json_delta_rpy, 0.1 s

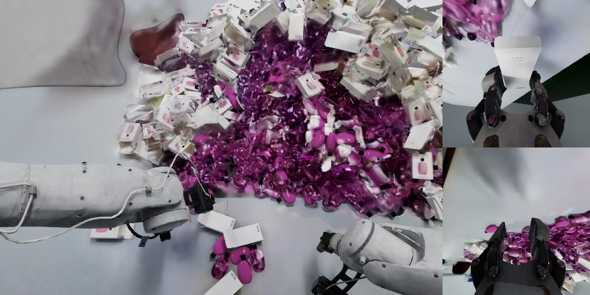R 250 -272 84, 8 -8 -99, 60 80 -1, 49. L 312 172 112, 1 19 -98, -95 -31 -7, 51. Camera 196 16 805, 43 0 -90, 0 -100 0

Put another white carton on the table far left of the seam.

{"right": {"position": {"x": -4.0, "y": 18.4, "z": -1.2}, "rotation": {"roll": -0.4, "pitch": -0.2, "yaw": 5.9}}, "left": {"position": {"x": 12.3, "y": 25.5, "z": 1.5}, "rotation": {"roll": -0.5, "pitch": 0.7, "yaw": -2.6}, "grip": 0.41}}
